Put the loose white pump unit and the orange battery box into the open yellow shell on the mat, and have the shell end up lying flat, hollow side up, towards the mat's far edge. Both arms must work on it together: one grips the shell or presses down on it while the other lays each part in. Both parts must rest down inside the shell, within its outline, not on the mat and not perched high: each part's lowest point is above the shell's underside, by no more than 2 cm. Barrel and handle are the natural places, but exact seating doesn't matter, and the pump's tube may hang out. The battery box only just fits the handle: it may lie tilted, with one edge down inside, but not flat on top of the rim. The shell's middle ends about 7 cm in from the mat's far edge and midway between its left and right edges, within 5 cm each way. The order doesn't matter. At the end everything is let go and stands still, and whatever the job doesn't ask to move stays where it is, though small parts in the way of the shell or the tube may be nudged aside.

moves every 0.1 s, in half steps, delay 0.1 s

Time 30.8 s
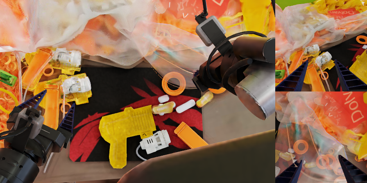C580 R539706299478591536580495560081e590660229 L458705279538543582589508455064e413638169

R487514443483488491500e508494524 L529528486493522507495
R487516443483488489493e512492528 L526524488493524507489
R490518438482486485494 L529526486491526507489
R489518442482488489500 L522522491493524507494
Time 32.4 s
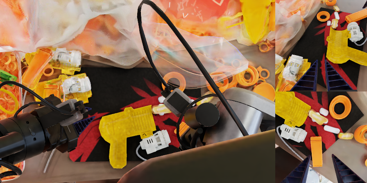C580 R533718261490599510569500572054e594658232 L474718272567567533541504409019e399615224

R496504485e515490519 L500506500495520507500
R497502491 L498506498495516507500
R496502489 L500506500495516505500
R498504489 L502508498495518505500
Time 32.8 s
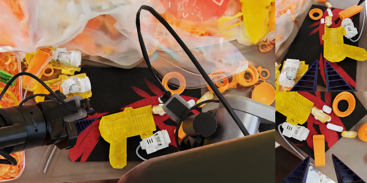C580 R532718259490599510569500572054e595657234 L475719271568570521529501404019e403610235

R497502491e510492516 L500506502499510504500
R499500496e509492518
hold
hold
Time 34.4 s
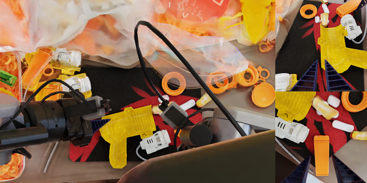C580 R532729256489599510568500574047e598655235 L483728272568572516523501403012e409618240

R502502500500500500462 L502500498498500500494
R502502500500500500471 Le495504491
R502488500500500500472 L502486500e491496492
R500474500500500500473 L502474502
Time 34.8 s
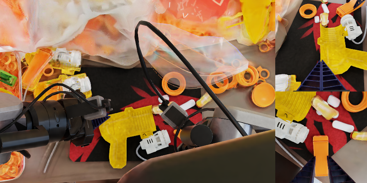C580 R532728256489599510567500574029e598655236 L483728271567572516523500403002e409618240

R495460505e496496526 L510460504
R490454511e492496535 L512456502
R492472509 L510472500
R497492504 L505492497
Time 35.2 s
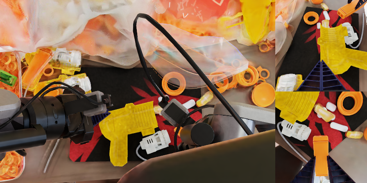C580 R532721257489599510568500574028e598655239 L484720273568572516523500403002e408613240

L501500494
hold
hold
hold
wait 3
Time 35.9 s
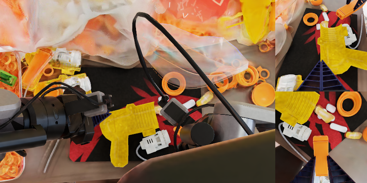C580 R531721258489599510567500574028e597655240 L484720272568572516523500403002e408612241

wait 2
R483494505497516504490 L497496522
R468488513495530507490 L493492543
R452486521496530510490 L488496563
R443486527497526508490 L486502565
R443488527497522506490e454506535 L484504560
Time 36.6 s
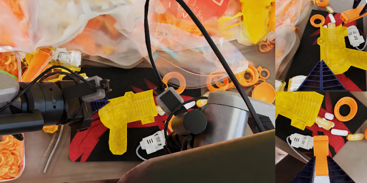C580 R524718260486599509580506560028e591657240 L483719281568572515523499403002e411611244

R443492529499522506490e457502540 L488510547
R438496531499520506490 L491516533e508526499
R433498528497520508490 L494520527e505532493
R460500520499512504490 L497512520
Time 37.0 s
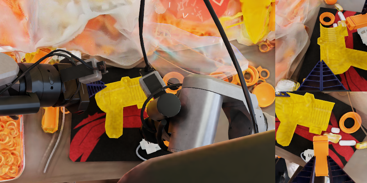C580 R511716266483598510588511545028e581659246 L481721289568572515523499403002e415613247

R462500520499514504490e477492533 L500510510
R445502526497522506490e465488541 L499516504
R438500531499520506490 L500518502
R466502513500510502490 L500510502
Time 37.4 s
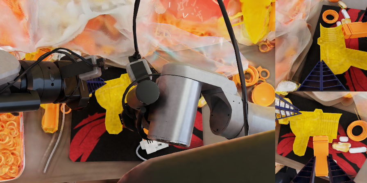C580 R501716271480597511593516532028e574658251 L481724291568572516523499403002e416617247

R473502514499514504490 Le492512487
R467502517497520506490e485488528 Le490512486
R465502517497518506490e488482537
R481502515500510502490
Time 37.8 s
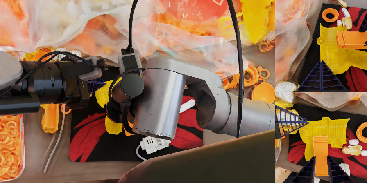C580 R493716274478597512596520520028e569657253 L481725291568572516523500403002e415619245

R483502505499512504490
R481502507499518506490
R485502506497516504490e499490518
R487502506497514504490e502486527 Le494508489
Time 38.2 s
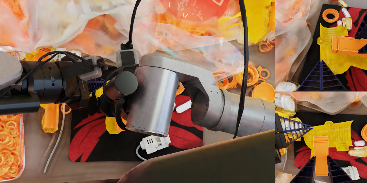C580 R489716276476596513597523509028e567656255 L481725291568572516523500403002e415620245

R491502509502506502490 Le492508489
R491504503500508502490
R489502504497512504490
R487500504497510504490e500492514
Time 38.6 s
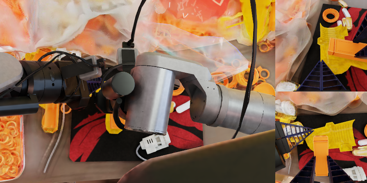C580 R487717277475596514597525501028e567655258 L481725291568572516523500403002e414621244

R495502503e501490516
hold
hold
hold
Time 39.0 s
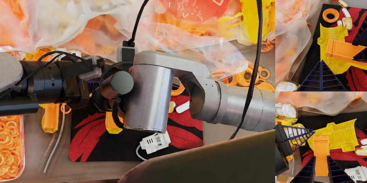C580 R486717277475596514597526498028e567654259 L481725291568572516523500403002e415621244

hold
R498518500500502500490 L500512500
R496534501500504500490 L500524500
R498536498 L502518498
R499528496 L500504500
R498514498500500500518e500494510
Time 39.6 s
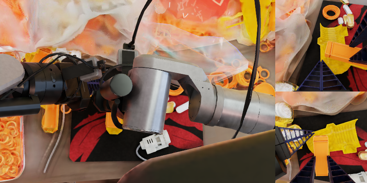C580 R486722278475596515596526496029e567655258 L480728291568572516523500403002e416623243

R498504498500500500518e503490517
R502492502500500500514
R505486497
R504482499500504500500 Le495508491
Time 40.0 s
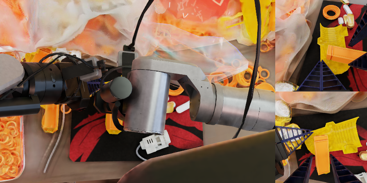C580 R486723277475596514596526496045e567654260 L480728291568572516523500403002e416624243

R502482498500506500500 Le495508491
R502484498500506502500
R502486498498506502500e506492513
R504488499498506500500e506490515
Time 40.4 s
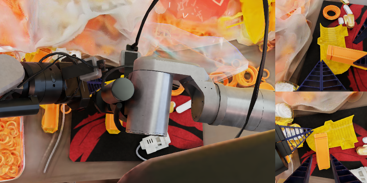C580 R487720276475596515596526491045e568654260 L480728291568572516523500403002e415624242

R502486502500504500500
R500492498
hold
hold
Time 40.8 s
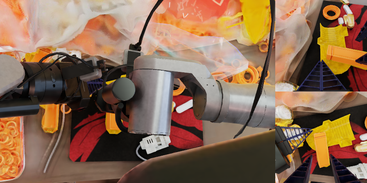C580 R487718276475596515596526489045e569653261 L480728291568572516523500403002e415624242

hold
R509496493495516503500
R516496486491532505500
R526500476489536504500
R529500472491536505500
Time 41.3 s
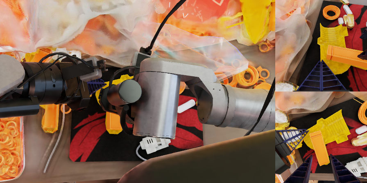C580 R489717275476596515592528473045e571654258 L480728291568572516523500403002e415624242

R540500466491536505505
R545500459489536504505
R543502458489536504500
R538502464489536504500
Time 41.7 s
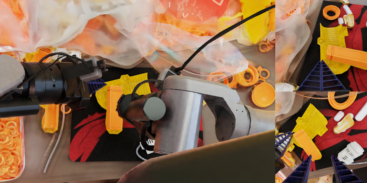C580 R498717268477596515580528446049e579658249 L480728291568572516523500403002e415624242

R536502467489536504500e535506459
R529502472491532505500e530502464
R517502480495520503500
R513502484493522503505
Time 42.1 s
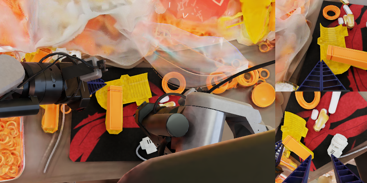C580 R504718262477596514563526427049e586659240 L480728291568572516523500403002e415624242

R514502486491526503505
R512500488493522503500
R510500489493522503500
R508502489493526503500
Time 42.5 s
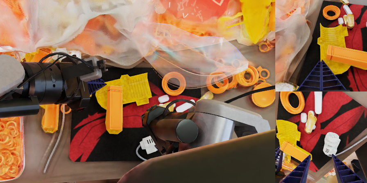C580 R507718259478597513549523416054e588660235 L480728291568572516523500403002e415624242

R508502491493524503500
R508500489493520503500
R509500493495518503500
R505500495498510502500
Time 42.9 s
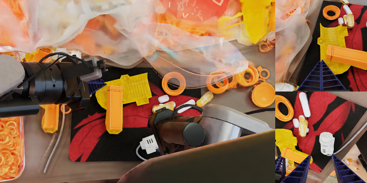C580 R509718257478597512534520408054e588660229 L480728291568572516523500403002e415624242

hold
hold
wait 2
R502516498500498500500
R502532498500496500500
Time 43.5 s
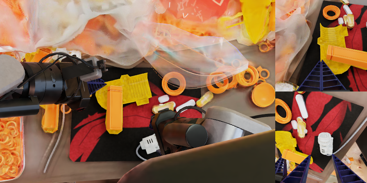C580 R509719257477597513532520407054e589660227 L480728291568572516523500403002e415624242

R507544497
R505546497
R505538497
R504526499
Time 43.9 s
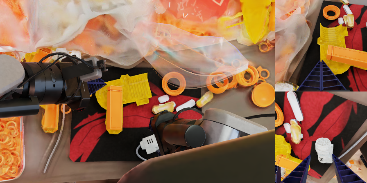C580 R509726257477597512533520407054e590660227 L480728291568572516523500403002e415624242

R502512498500498500460
R502504498500498500460
R500502498500500500461
R500502498500500500472
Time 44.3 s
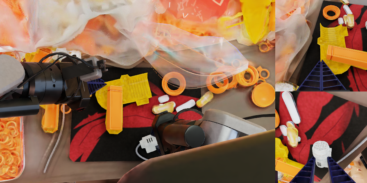C580 R510728257477597512533520408029e590660226 L480728291568572516523500403002e415624242

R500488498498500500472
R500474500498500500472
R497460508
R494452509e490504500
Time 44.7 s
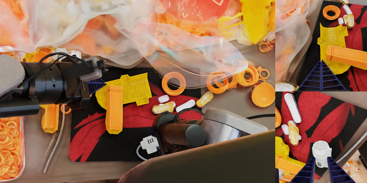C580 R510725257478597511533518407029e590660227 L480728291568572516523500403002e415624242

R495470507e490504496
R497490504
hold
hold
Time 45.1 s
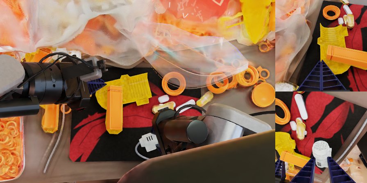C580 R509720258477597512533519407029e588660227 L480728291568572516523500403002e415624242

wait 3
R493496521496502499490
R487492541492504499490
R480490564492506497490
R479494570490508496490
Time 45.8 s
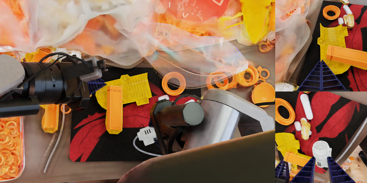C580 R508719263478597508531514406029e585661232 L480728291568572516523500403002e415624242

R476496573490508496490
R486498550494506497490e480488564
R484500550494506497490e485482567
R482504562490504496490
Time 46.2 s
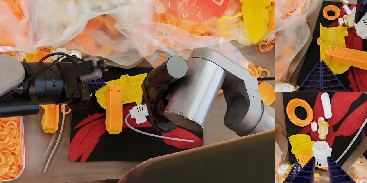C580 R504719275481598502527507404029e577660244 L480728291568572516523500403002e415624242

R476500573490508496490
R486500552494506497490
R491522531e494482539
R492544523496502499490e497484532
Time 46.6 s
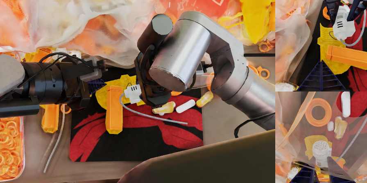C580 R500719286482598497524502403029e571656254 L480728291568572516523500403002e415624242

R499532516
R499520504
R496520499
R498516498500500500514
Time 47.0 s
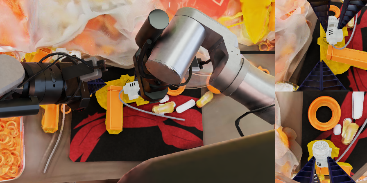C580 R500725289483598496523500403029e571655258 L480728291568572516523500403002e415624242

R498506498500500500511e506492511
R500494500500500500509e509490518
R501482504
R498462500
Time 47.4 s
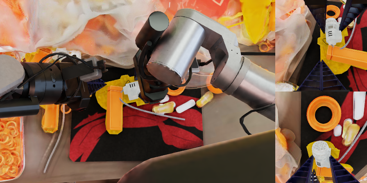C580 R500726288483598496523500403039e572654259 L480728291568572516523500403002e415624242

R498446500
R497464506
R497488504
hold
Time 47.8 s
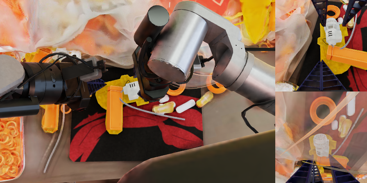C580 R500718288483598496523500403039e573653261 L480728291568572516523500403002e415624242

hold
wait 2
R509484491500500498510 L502500500500498500514
R521468481500500498510 L500500500500498500510
R526454474500500502522 L488490496500500500506
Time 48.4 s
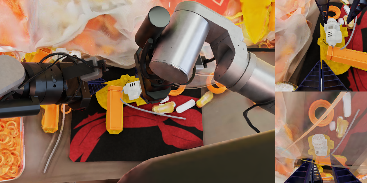C580 R501716287484599496523500403046e574652261 L481728291568572516524500403008e415624242

R531448471500500502517 L479478495
R528452474502500500509e543482513 L478476497
R517466480e537476522 L483466493500502500538
R510478489 L483458493500502502538
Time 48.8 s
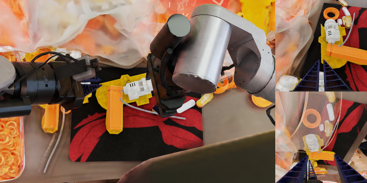C580 R508707281484599496522499402065e581651261 L477723291568572517524500403018e412620241

R506484491 L486458496500500502524
R507488493 L490466496500500500506
R507490495e523476522 L493476495e484486487
R505494497e522470528 L494486497
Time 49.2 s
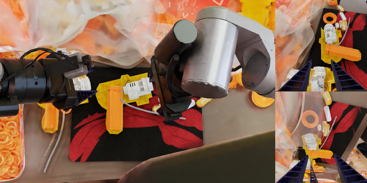C580 R509703279483599496522500402065e584649263 L475715290567572516524500403049e408613240

L498486498502502500506
L496486497500502500506
L494486499
Re509480520 L494488499
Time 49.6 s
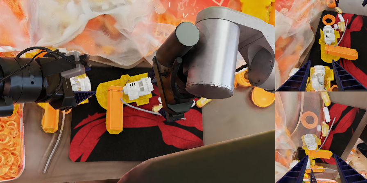C580 R510703279484599496522500403065e587645266 L474712290568572516523500403054e406611239

Re511476522 L496488497
L496490497
L496494497
L496498497
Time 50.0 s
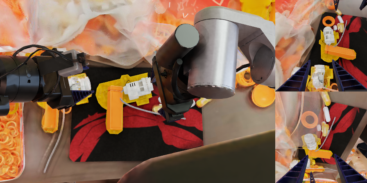C580 R510703279483599496522500403065e588643269 L473709290568572516523499403054e405609238

Re503492507
Re503492507
hold
hold
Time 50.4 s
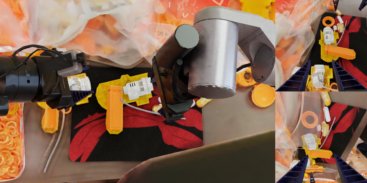C580 R510703279483599496522500403065e589642270 L473709290568572516523499403054e405609238

hold
hold
hold
hold
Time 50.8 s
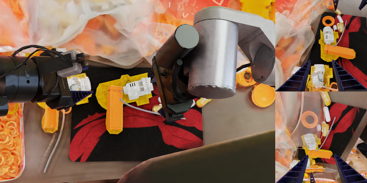C580 R510703279483599496522500403065e589642270 L473709289568572516523499403054e405609238

hold
hold
hold
hold
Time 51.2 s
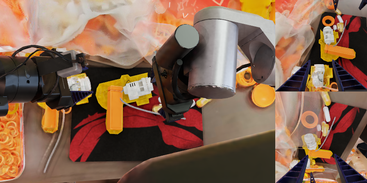C580 R510703279483599496522500403065e589642270 L473709289568572516523499403054e405609238

hold
hold
hold
hold
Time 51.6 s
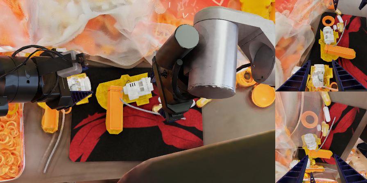C580 R510703279483599496522500403065e589642270 L473709289568572516523499403054e405609238

done
